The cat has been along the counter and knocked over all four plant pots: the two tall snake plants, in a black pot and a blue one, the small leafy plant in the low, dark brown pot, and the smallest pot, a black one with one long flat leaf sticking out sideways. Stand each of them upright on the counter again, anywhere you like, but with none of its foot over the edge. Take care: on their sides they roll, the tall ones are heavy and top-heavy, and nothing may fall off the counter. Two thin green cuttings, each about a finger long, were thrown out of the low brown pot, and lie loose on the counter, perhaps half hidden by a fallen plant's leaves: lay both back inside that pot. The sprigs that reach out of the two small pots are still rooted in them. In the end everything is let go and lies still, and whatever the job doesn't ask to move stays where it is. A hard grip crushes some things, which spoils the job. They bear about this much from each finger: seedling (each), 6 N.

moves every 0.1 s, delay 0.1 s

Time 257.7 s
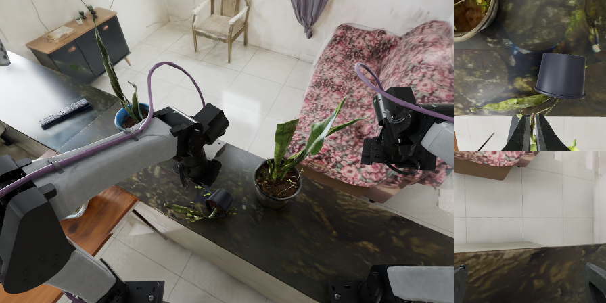C555 R612633331553582524582459460089 L483645322507599515591499460004

L477501531503490501500
L480501537503489500500
L483503542503489500500
L485507541502490501500
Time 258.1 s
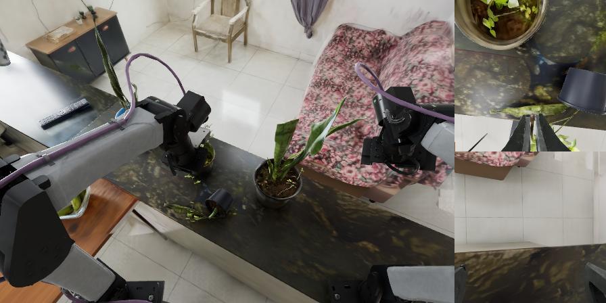C555 R612633331553582524582459460089 L476642331507598520596499471004

L488511543502489501500
L492513542502489501500
L494512542502489501500
L495512532501491501500
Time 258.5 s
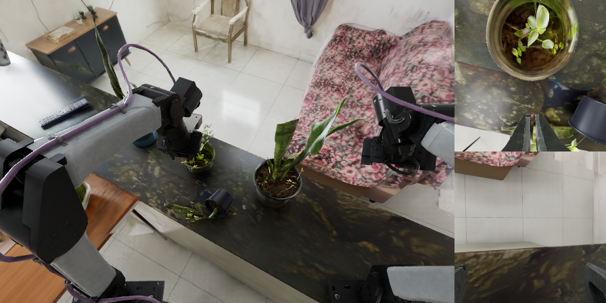C555 R612633331553582524582459460089 L472643343505597523598499481004

L497512527500492501500
L498513523500493501500
L499513524500493501500
L498515521499494502500
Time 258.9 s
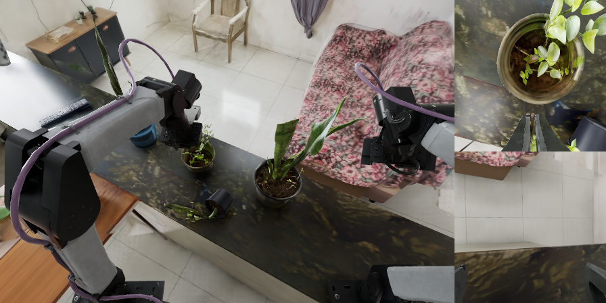C555 R612633331553582524582459460089 L472643350505597525599499486004

L497514519499494502500
L497514517499495502500
L496514516499495502500
L496515516499495502500
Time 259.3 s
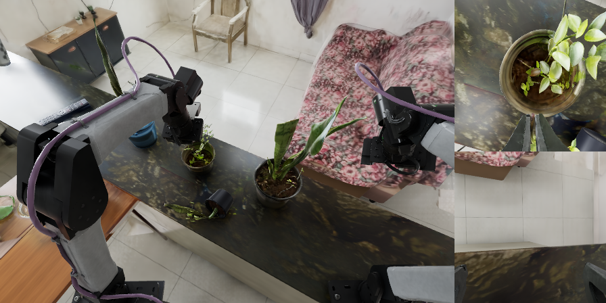C555 R612633331553582524582459460089 L472643353504596526599499489004

L497515516499495502500
L497515513498495502500
L497514510498496502500
L496514508498497502500
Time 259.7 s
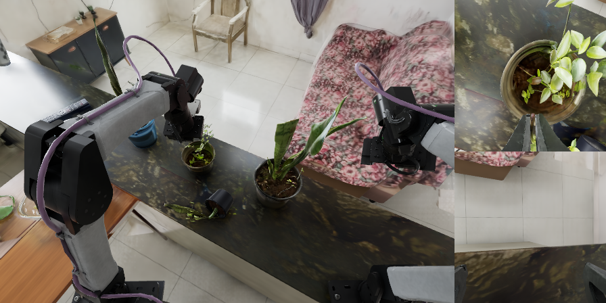C555 R612633331553582524582459460089 L473643356504596527600499491004

L495514506498497502500
L495514506498497502500
L496514506498497502500
L497512505498498502500
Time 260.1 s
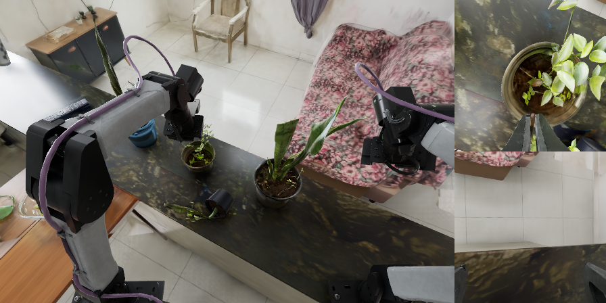C555 R612633331553582524582459460089 L472645357502597526600499493004

L499508504
L500502503
L500498502
L500498502
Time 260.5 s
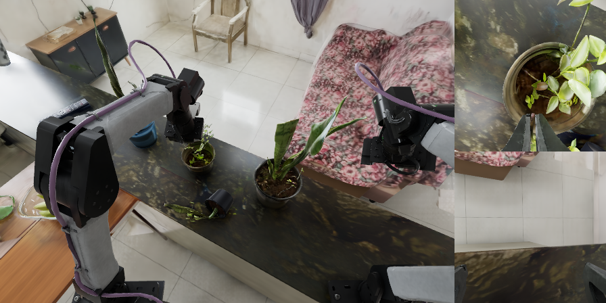C555 R612633331553582524582459460089 L472647357501597525600501494004

hold
hold
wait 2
L500510499
L500520499
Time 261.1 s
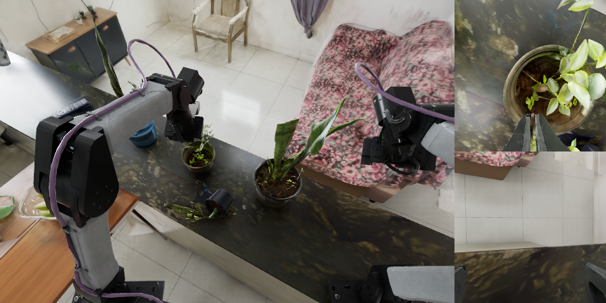C555 R612633331553582524582459460089 L472647358501597525600500494004

L500529498
L499532496
L500527498
L500524499
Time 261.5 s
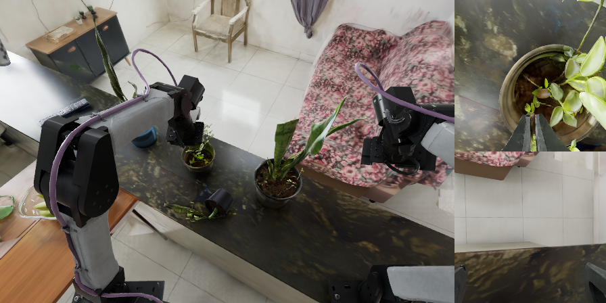C555 R612633331553582524582459460089 L471654358501597526600500494004

L500522499
L500521497
L499520496
L499519495
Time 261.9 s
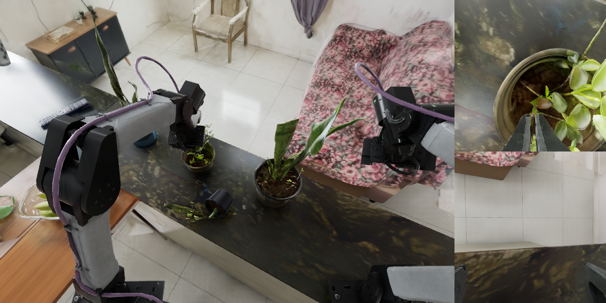C555 R612633331553582524582459460089 L472657359502596527600500494004

L499519495
L499519495
L498517495
L498515494
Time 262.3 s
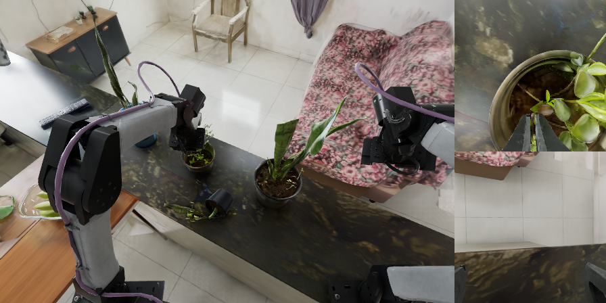C555 R612633331553582524582459460089 L472660359502596527600500494004

L498512494
L498511493
L498510493
L498511493497500501500
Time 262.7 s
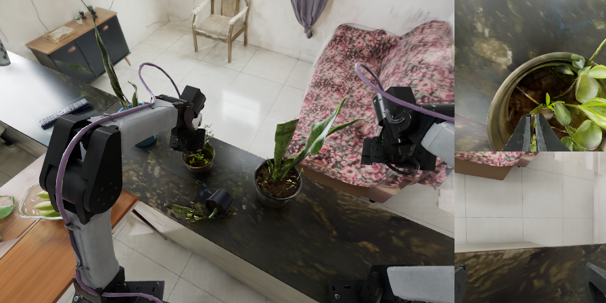C555 R612633331553582524582459460089 L472661359502596527600500494004

L498509493
L499506496
L500502498
hold
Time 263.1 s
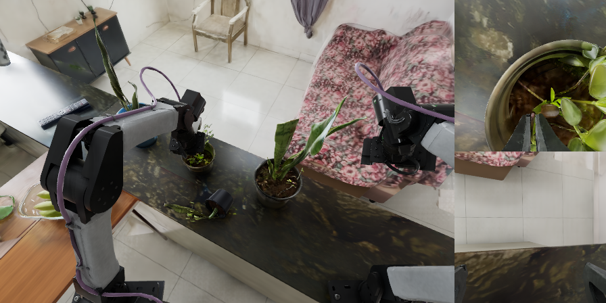C555 R612633331553582524582459460089 L471663357501597525600500494004

hold
hold
L501499500500500500513
L501498500501500500513
L501498500501500500508
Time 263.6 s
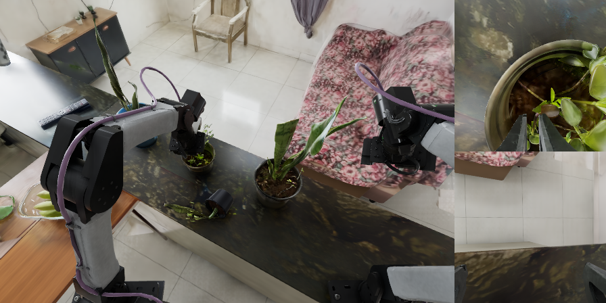C555 R612633331553582524582459460089 L471663357501597525600500494015

L501498500
L501487498
L501476497
L500460495
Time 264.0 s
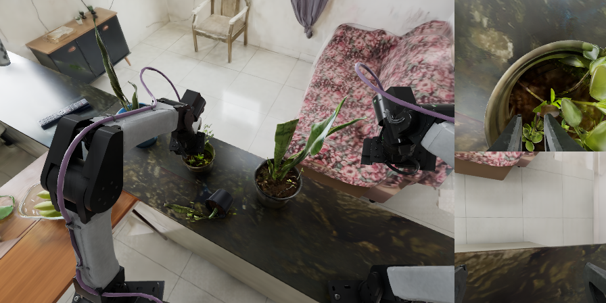C555 R612633331553582524582459460089 L471663357501597524600501495016

L500445496
L505440482506500494500
L510443466508500489500
L514460452508500485500
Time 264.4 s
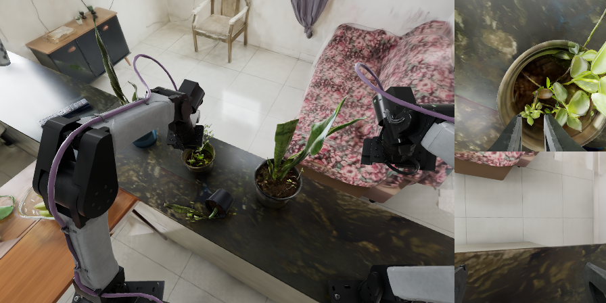C555 R612633331553582524582459460089 L471650353502596528600499496016

L519475452508501482500
L522487458508501481500
L519490477507500485500
L521490480509500484500
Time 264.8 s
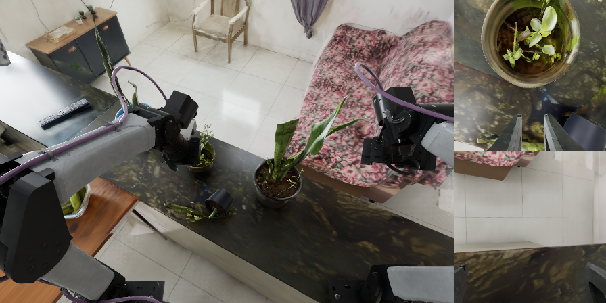C555 R612633331553582524582459460089 L475647336515594532599486495016

L523490478511500482500
L523494467511501480500
L520489478510501483500
L522488482511500482510
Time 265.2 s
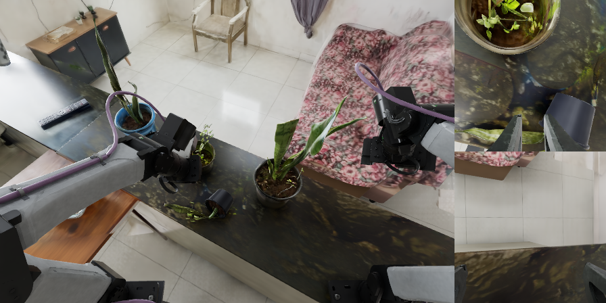C555 R612633331553582524582459460089 L479650325526589537597475493016

L523491480511500482510
L523497469511501480506
L520493478509501483500
L521492482510500482500
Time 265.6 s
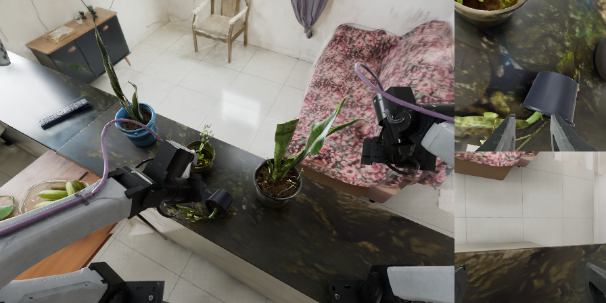C555 R612633331553582524582459460089 L483653315537583543593464490026

L523495482511499481500
L521501474511500481500
L518497481509499484500
L516492491510497485500
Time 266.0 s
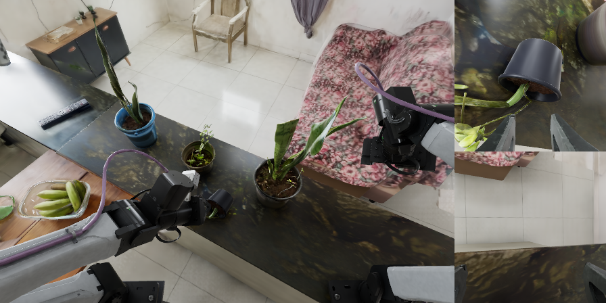C555 R612633331553582524582459460089 L487658304548575546587453486026

L516490496510497485500
L513494494509497487500
L512493495508498488500
L512490498507498489500
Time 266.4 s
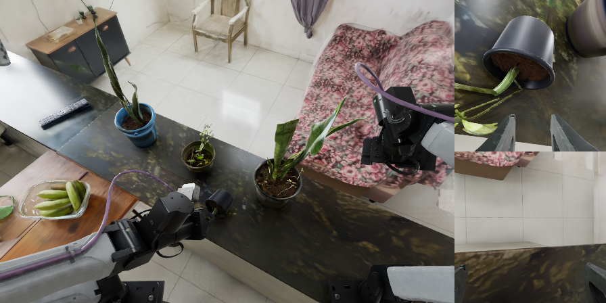C555 R612633331553582524582459460089 L490661300553569549584447485026

L511488501507498490500
L510489500507498490500
L509490500506499491500
L508491499506499492500
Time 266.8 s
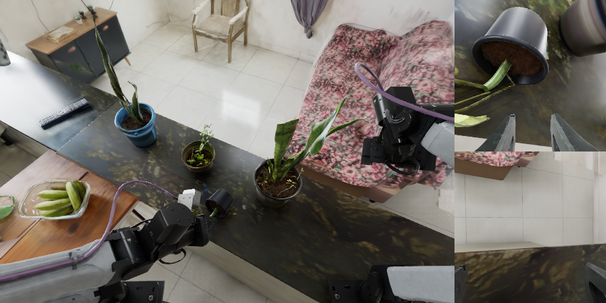C555 R612633331553582524582459460089 L491662298555565552581444484026

L508491499505499492500
L508490500505499493500
L506490502504499494500
L505489504504499495500
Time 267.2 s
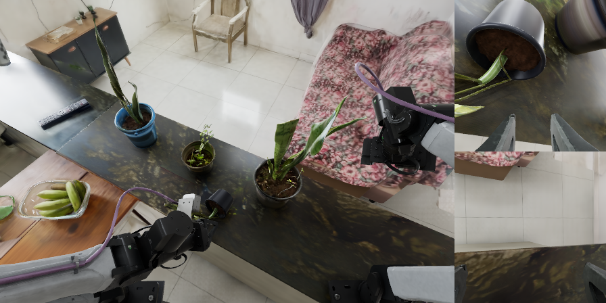C555 R612633331553582524582459460089 L492662297557562553579442483026

L504490504503499496500
L504491503503500496500
L504492502503500497500
L503493502503500497500
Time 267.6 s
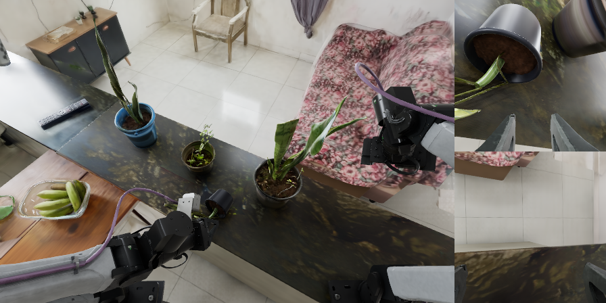C555 R612633331553582524582459460089 L493661298558561555579440483026

L502494501502500498500
L501496501
L501498501
hold
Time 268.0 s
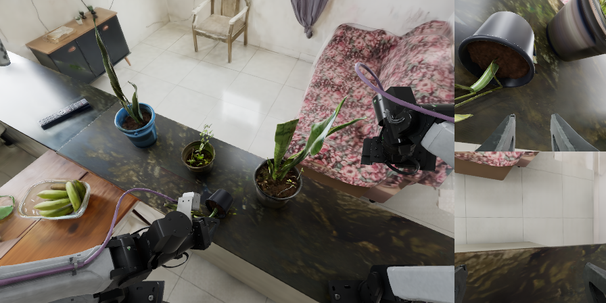C555 R612633331553582524582459460089 L493659298559558556577439482026

hold
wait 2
L506506508500503501500
L510509514499505501500
L513508516500506500500
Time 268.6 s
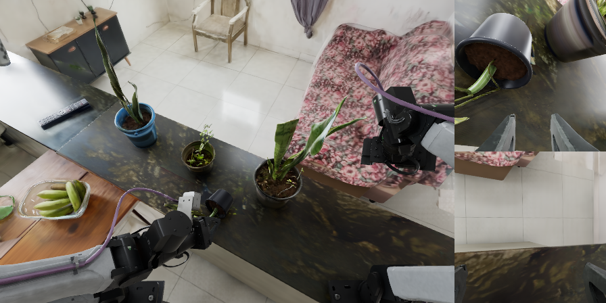C555 R612633331553582524582459460089 L493662300558560555578440483026

L518501515501507498500
L523489515504507494500
L523486515504506494500
L517488511504505495500
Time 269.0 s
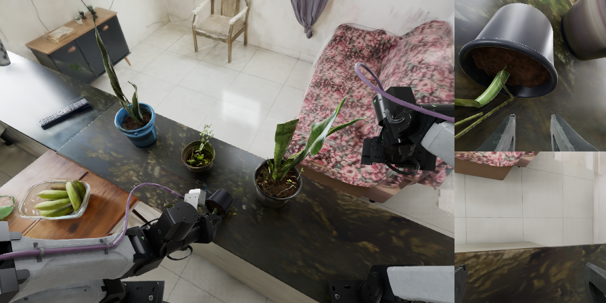C555 R612633331553582524582459460089 L496666304558563552579442482026

L514491509503504496500
L512493509502503497500
L512495510502502498500
L512494510502502498500
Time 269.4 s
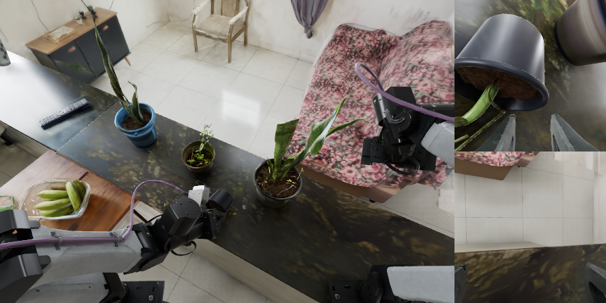C555 R612633331553582524582459460089 L497666306559562552578441480026

L512495510502502498500
L510494508502502497500
L508494506502502498500
L507493504502502498500
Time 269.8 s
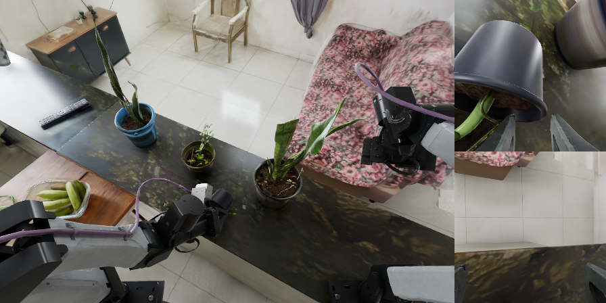C555 R612633331553582524582459460089 L499667307560561552578441480026

L506493504502502498500
L506494504501502498500
L506494503
L505495503501502499475
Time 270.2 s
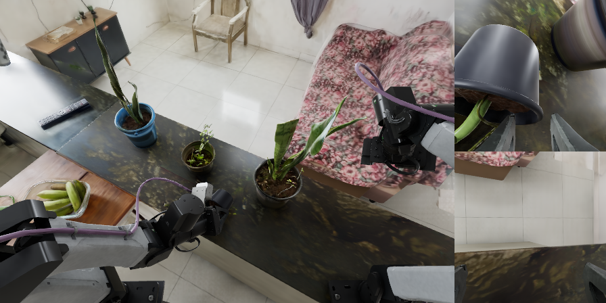C555 R612633331553582524582459460089 L500666308561560552577440479026

L503497501501501499475
L501500500500501500490
L500500500500500500495
L500500500500500500495
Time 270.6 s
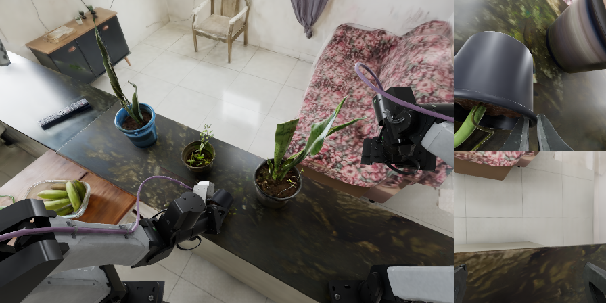C555 R612633331553582524582459460089 L500665308562559552577440478006

L500500500500500500495
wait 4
L501492502493497501495
L503484504486493502495
L504478504479490503495
L503476503477488503495
L499482499475487505495
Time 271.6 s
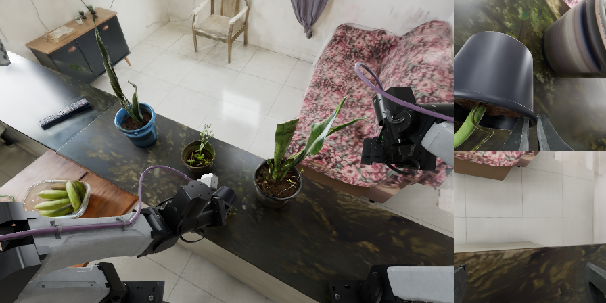C555 R612633331553582524582459460089 L504658311558566547578438490006

L496489495473487506495
L495496492471486507495
L496501492471486507495
L497506491471486507495
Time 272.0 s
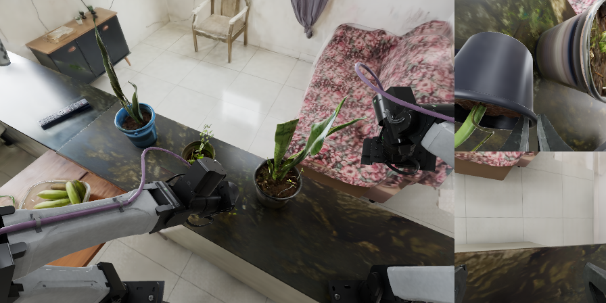C555 R612633331553582524582459460089 L506653313551578536580441514006

L497506491471486507495
L498505491472486507495
L499503491472486506495
L499504490472486506495
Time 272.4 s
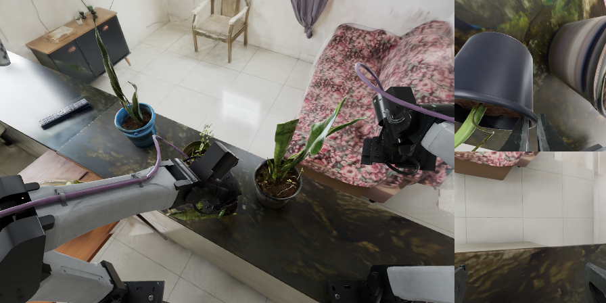C555 R612633331553582524582459460089 L508654313544587521579451537006

L498505489472486506495
L498506488471486507495
L497507487471486507495
L497507486471486507495
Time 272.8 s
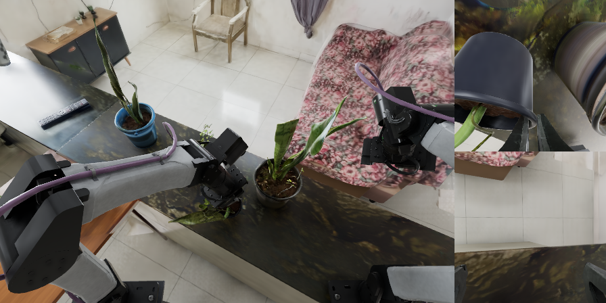C555 R612633331553582524582459460089 L510655314540592505575465556006

L496507485470486507495
L495507484469486507495
L495507484469486507495
L494507483469486507495
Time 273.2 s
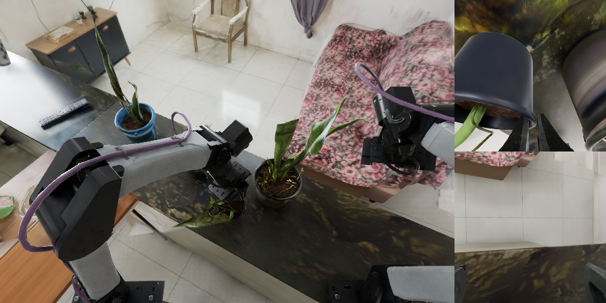C555 R612633331553582524582459460089 L512658316538592488568481571006

L494507482469487507495
L493509481472488507495
L492512481475490507495
L491512480480493506495
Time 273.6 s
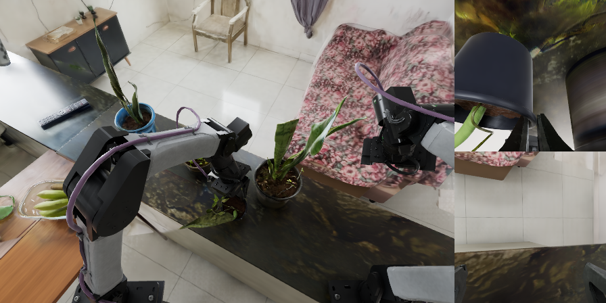C555 R612633331553582524582459460089 L513663316537589474561497579006

L492511481484495505495
L493506482488496504495
L493505483490496504495
L492507484490496504495
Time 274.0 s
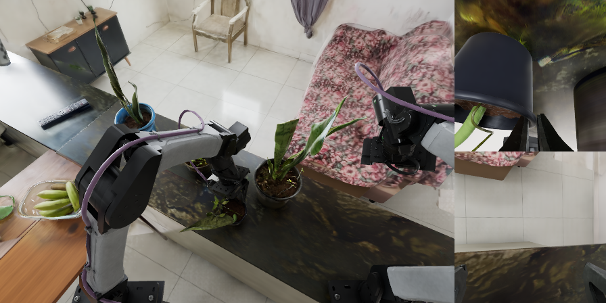C555 R612633331553582524582459460089 L513666316538588471560501580006

L491508483490497504495
L491511483490497505495
L491514483490497505495
L491515483491498505495
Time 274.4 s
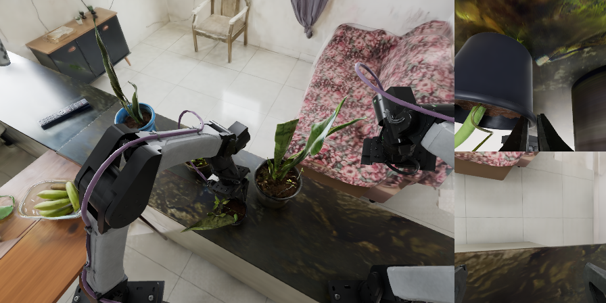C555 R612633331553582524582459460089 L513666316539587471559501581006

L490515482491498505495
L490515482491498506495
L489514482490498507495
L488513481490498507495
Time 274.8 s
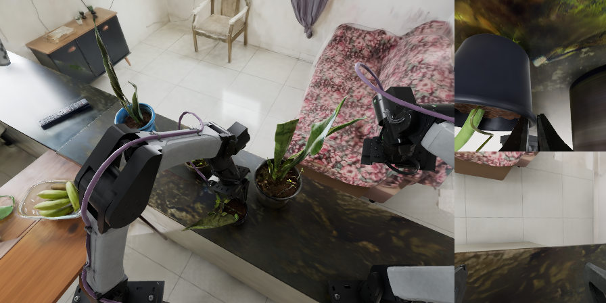C555 R612633331553582524582459460089 L514666316540587471559500581006

L489513481490498507495
L488513481490498507496
L489511483491498507496
L489509486493499507496
